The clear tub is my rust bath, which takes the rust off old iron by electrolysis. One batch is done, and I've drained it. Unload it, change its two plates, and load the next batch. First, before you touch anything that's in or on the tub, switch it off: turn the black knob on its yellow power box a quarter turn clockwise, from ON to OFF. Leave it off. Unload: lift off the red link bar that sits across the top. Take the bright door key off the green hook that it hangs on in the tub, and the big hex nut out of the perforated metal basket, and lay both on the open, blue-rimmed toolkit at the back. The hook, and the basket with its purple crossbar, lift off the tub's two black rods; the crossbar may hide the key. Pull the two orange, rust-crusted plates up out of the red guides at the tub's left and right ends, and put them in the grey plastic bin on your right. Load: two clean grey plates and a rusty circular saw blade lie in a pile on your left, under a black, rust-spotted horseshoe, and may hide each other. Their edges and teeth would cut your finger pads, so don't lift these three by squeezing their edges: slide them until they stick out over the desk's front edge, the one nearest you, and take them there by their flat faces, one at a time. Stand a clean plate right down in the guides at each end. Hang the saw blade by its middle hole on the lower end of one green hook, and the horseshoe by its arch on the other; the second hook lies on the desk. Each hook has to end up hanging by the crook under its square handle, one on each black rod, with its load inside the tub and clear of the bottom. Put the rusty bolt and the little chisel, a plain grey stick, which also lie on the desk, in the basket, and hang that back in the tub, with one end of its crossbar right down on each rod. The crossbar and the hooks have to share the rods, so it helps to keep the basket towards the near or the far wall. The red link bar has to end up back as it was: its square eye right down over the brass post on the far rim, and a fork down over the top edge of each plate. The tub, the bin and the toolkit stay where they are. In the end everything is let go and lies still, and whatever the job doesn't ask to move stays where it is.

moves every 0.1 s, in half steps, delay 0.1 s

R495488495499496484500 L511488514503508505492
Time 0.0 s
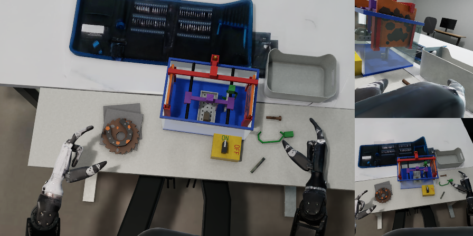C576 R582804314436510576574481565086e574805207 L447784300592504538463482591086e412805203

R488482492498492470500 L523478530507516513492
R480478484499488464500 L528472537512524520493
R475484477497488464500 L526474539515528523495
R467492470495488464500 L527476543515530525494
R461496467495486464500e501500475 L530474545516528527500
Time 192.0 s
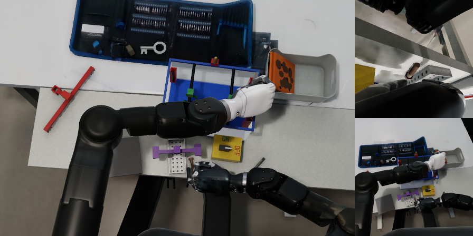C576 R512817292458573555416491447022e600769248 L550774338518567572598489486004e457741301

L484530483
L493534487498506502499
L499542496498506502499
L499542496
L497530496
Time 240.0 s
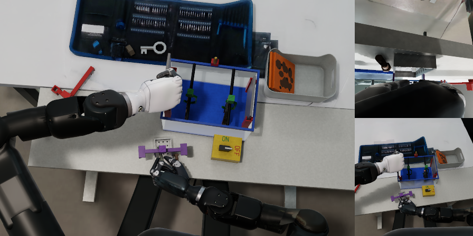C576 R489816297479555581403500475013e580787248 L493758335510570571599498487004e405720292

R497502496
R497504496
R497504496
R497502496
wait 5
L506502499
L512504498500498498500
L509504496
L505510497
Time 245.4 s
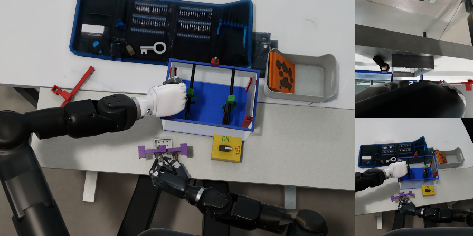C576 R489816297479555581403499475014e580787248 L496780336510577563599497488017e410729295

L498504500
L498506500
L496504501
L496504501
L498504500
L498504500
L496504501
L496504501
L498504498
L498504498
L498504500
L498504500
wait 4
R500484500 L498476500
R500466500 L498452500
R503444487498496500500 L482446500506492499505
R510430480498494500500 L459452500513482495505
R510450488 L467476497509486496500
R520480496498484500500 L460498494509482496505
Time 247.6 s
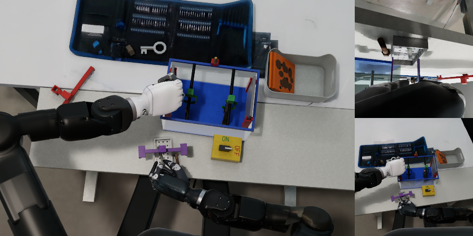C576 R489807293477557579404498473014e583783250 L492772336508573567600495494019e407727293

R531500492490470500500 L448506494517472492505
R547508503489468496500 L438518486516468491505
R551510510491470496500 L428528486513468491500e455574468
R545514511491472498500 L425534485511470492505e452586463
R541516510491474498500 L421540486508470488500
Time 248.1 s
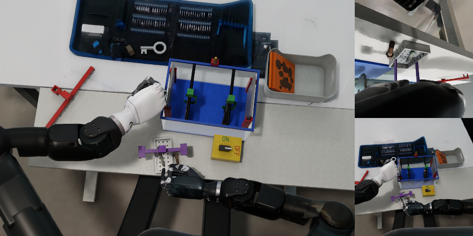C576 R495807289456564563415493448014e592773252 L480771336495560580598486517022e399735288

R531510510493484497500 L438538486503478493500
R521516514498490498500 L439534490501478494505
R515526511498490500500 L434526495506476491500e466566454
R513530512496492499500 L431530494505476493500e464574446
R506524511 L425546491501476494500
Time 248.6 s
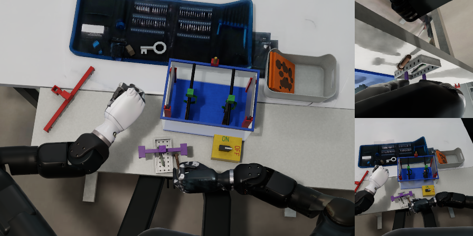C576 R501813291448567553423490437014e594769254 L465774335483553583590475534025e391748280

R500520510 L423544493501476494500
R498520509 L420540498500474492500
R497512505 L445530499499482496500
R498506500 L447534499497484496506
L438532505499480494506e484546450
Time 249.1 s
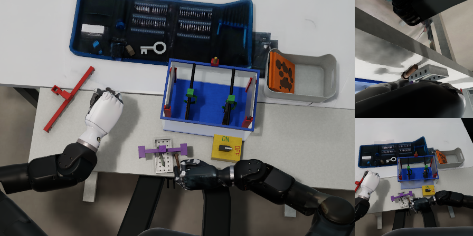C576 R502817293448568552424490436014e592771254 L450781335472552581582469548026e384760268

L426536507498478492505e486550444
L449534500497486495500
L454536503493486497505
L446534515493482495505
L435532522493478495500e502536471
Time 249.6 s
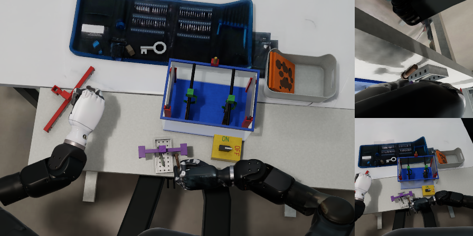C576 R501817293448568552424490436014e592771254 L435787338463554576572466560029e382767259

L458526513493486497500e507538472
L462534514485486497505
L459536521481484498505
L457524527486484501500e515520501
L470512523492488502500e518528496
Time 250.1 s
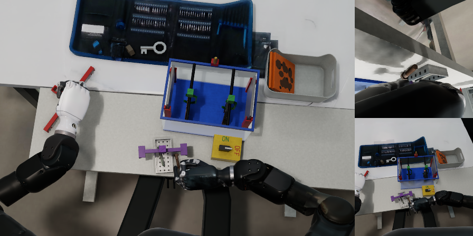C576 R501817293448568552424490436014e592771254 L423794343453561564562471573031e383771256

L481516516488490500500
L484524511480490504500
L485514515484490503500e518510517
L491504518490494502500e517512515
L492508512490494500500
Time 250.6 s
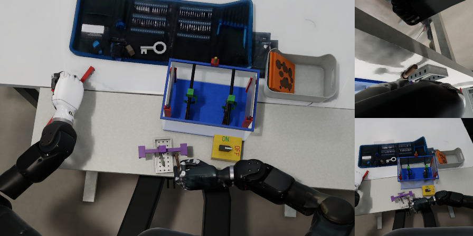C576 R501817293448568552424490436014e592771254 L418798347446566552556482581031e386774259

L495504507494496501500
L497502507491496504500
L497510505483494508500
L496508509481492508500
L500504508485494507500
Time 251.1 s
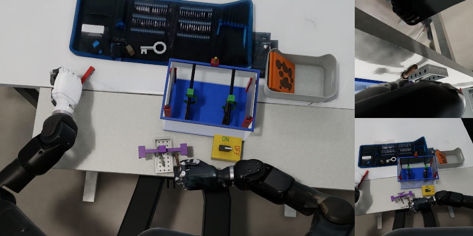C576 R501817293448568552424490436014e592771254 L415800348441569542552493585031e388774262

L504498507495498503500
L505498503
hold
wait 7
R499508504 L507516482500502500500
R499516506 L512532467500506500500
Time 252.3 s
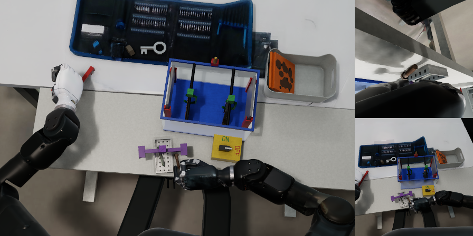C576 R501817293448568552424490436014e592771254 L416800349439569538551498586031e390773265

R498514502 L508530472
R498514500 L502534481
R498514500 L502534491
R500514500 L505534493
R500510500 L502530491
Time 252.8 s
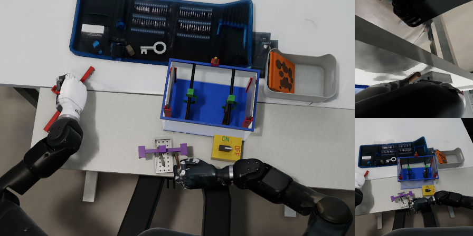C576 R501821294448568552424490436014e590773254 L417807345440569539553498585031e389776261

R500506500 L501522496
R498504500 L500518500
L500518500
R500502498 L500516500
R500502498 L500516500
